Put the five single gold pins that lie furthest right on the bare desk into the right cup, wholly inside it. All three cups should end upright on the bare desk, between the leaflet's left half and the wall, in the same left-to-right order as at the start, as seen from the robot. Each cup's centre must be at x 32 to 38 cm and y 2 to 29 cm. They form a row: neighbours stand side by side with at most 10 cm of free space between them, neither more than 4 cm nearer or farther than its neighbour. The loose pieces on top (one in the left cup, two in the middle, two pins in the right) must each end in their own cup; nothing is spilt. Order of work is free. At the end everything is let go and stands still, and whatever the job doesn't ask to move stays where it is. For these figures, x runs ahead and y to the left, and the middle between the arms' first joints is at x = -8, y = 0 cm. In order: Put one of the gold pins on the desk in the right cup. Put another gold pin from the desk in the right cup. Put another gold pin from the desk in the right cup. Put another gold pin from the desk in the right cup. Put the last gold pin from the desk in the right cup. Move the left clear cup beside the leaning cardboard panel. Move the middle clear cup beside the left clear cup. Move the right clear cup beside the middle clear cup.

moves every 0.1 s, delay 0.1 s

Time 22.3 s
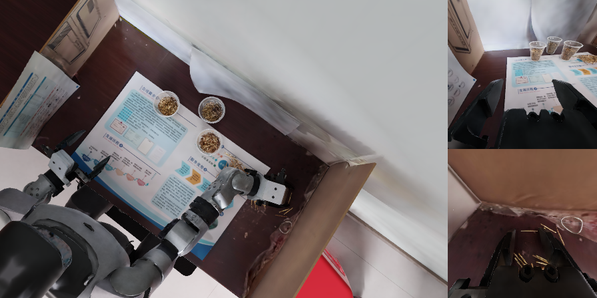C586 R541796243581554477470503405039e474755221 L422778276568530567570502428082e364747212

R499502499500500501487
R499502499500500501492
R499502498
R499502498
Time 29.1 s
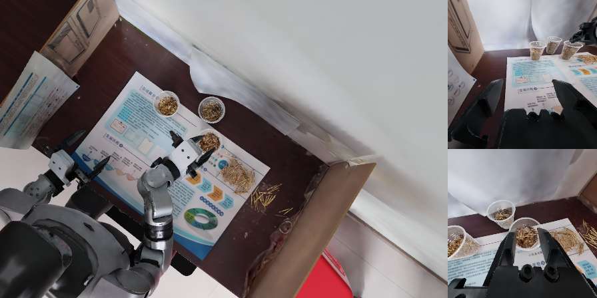C586 R489777277566552554564499423034e460765210 L422778276568530567570502428082e364747212

hold
hold
R500489500502500497500
R500478500503500495500
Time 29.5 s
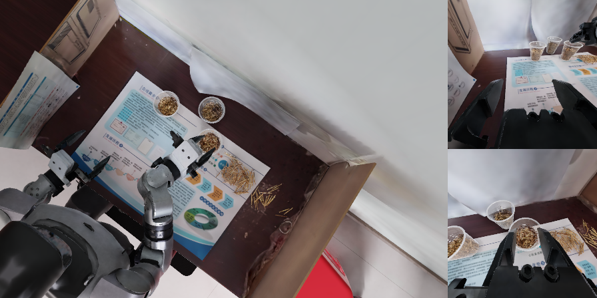C586 R489777277566552555564499423034e460766210 L422778276568530567570502428082e364747212

R510479489503505496470
R520487479502510498470
R526495473502512500483
R528498471500514502500
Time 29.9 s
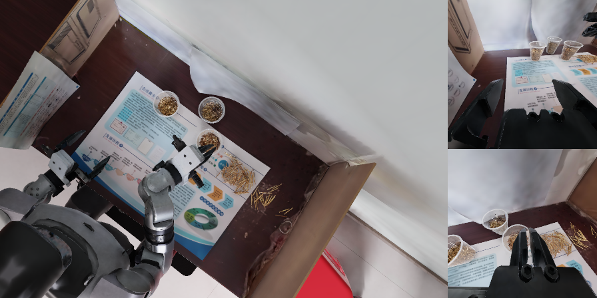C586 R495772271573547549557499418001e460766209 L422778276568530567570502428082e364747212

R529498470499515504500
R525499473498514505500e495501502
R526500473498513507500e495500506
R528501470497514508500
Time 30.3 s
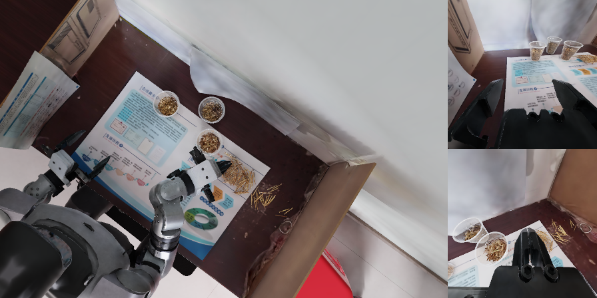C586 R503772262577553536542501409001e460766208 L422778276568530567570502428082e364747212

R525500474497512507500
R523501475498512508500
R525502474498513509500
R523503476498512508500e502495517
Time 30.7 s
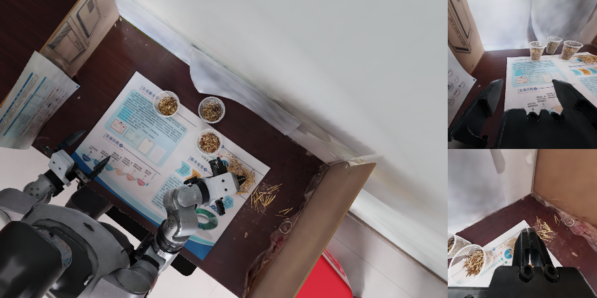C586 R513772252577560522526502404001e461765211 L422778276568530567570502428082e364747212

R523507475498512509500e503494517
R525510471498514509500
R525508474498512508500
R522514477499512509500
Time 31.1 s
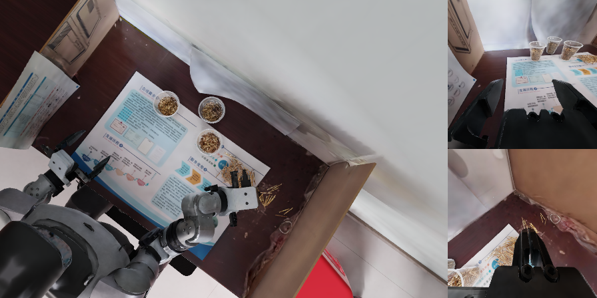C586 R521775243572568509510502400001e463763215 L422778276568530567570502428082e364747212

R521518478500512510500
R519518481501511508500
R516519486502510507500
R513520490501509506500e505497504
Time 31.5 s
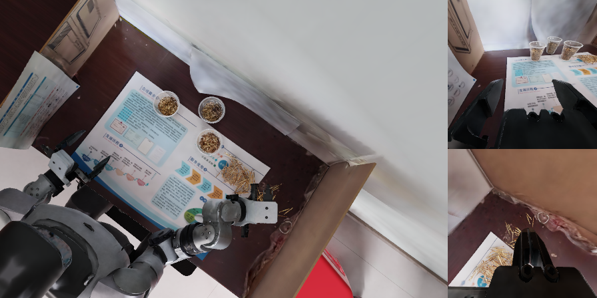C586 R527781235565576499496503400001e467762215 L422778276568530567570502428082e364747212

R512519491501509506500e505496505
R510516492500508505500
R508510495500505503500
R506508498
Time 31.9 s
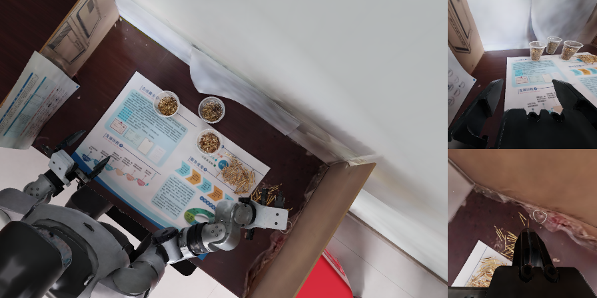C586 R530788232559581493485502401001e468761216 L422778276568530567570502428082e364747212

R505506500501501500500
R505506500
R505505500500501500500
R504505500
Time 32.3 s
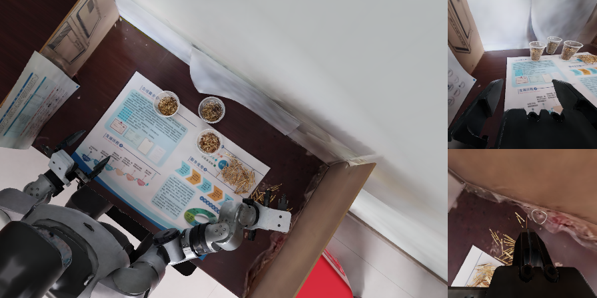C586 R531791231558581492483503402001e469761215 L422778276568530567570502428082e364747212

R504505500500501500500
R504504501
R504501501
R503499501
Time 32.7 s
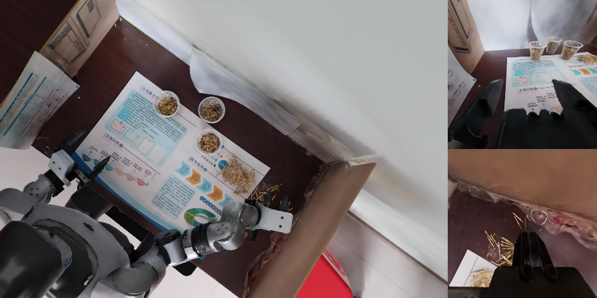C586 R532793230557582492481503402001e469761215 L422778276568530567570502428082e364747212

R502497502
R502497502
R502497502
R502497502
R501498502
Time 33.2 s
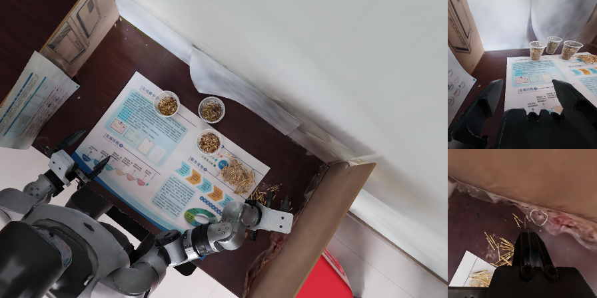C586 R532793230557582492481503402001e470761214 L422778276568530567570502428082e364747212

R501499501
hold
hold
hold
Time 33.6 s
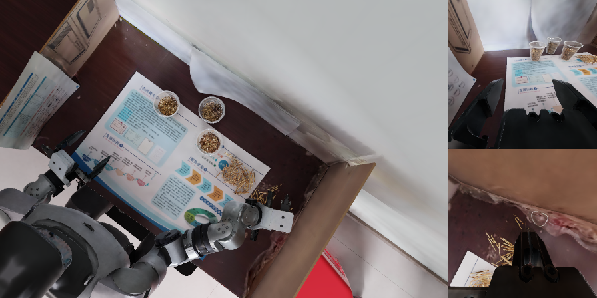C586 R533793231558581492482503402001e470761214 L422778276568530567570502428082e364747212

hold
R503506500
R506511499
R505512499
R502510499
R500505500
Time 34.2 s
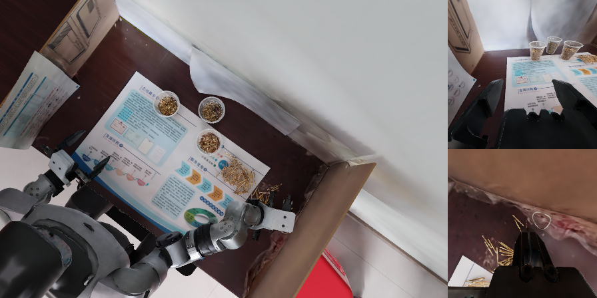C586 R534796231558581492482503402001e471761213 L422778276568530567570502428082e364747212

R500504499
R495503500
R492503500
R488503501
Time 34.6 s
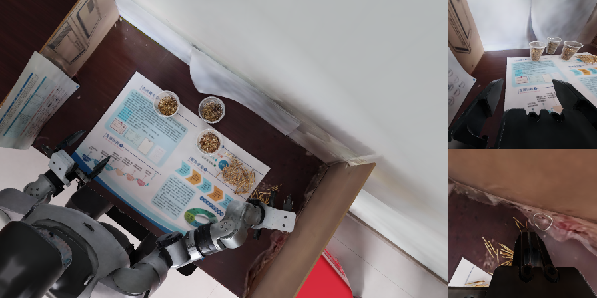C586 R534796231559581493482504402001e470762213 L422778276568530567570502428082e364747212

R487503501
R487503501
R488502501
R491502501
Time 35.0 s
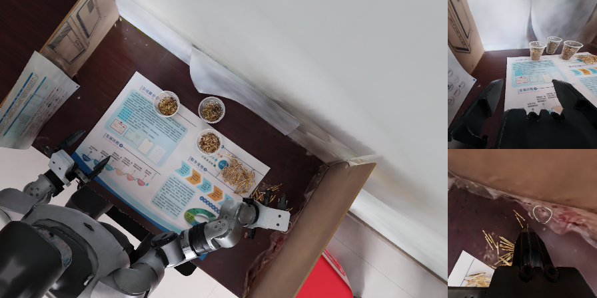C586 R531796232559581492482504402001e468763213 L422778276568530567570502428082e364747212

R494502500
R497498500
R499494499
R498492500502499505509
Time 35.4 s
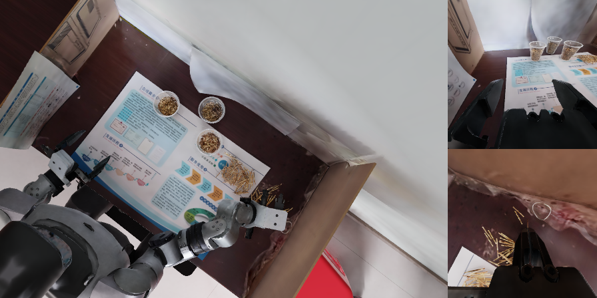C586 R530796231558581491482502402001e467762214 L422778276568530567570502428082e364747212

R499491501504500509509
R497493501504500512506
R495496500504499513500
R494500500503499510500
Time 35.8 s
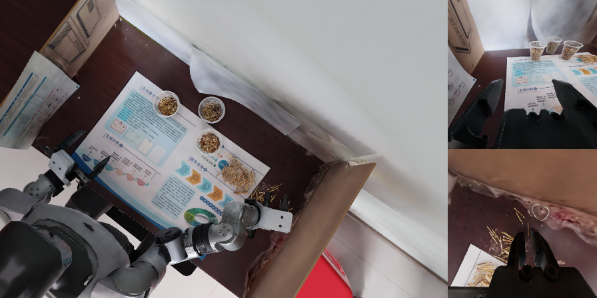C586 R529793232549587495482504402009e470761216 L422778276568530567570502428082e364747212

R496500500502499505500
R498501501
R499499502
R500499502
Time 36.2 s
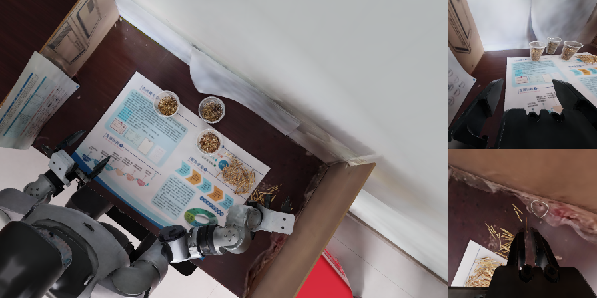C586 R528793231545589496482505402009e472760217 L422778276568530567570502428082e364747212

R500499502
R500499502
hold
hold
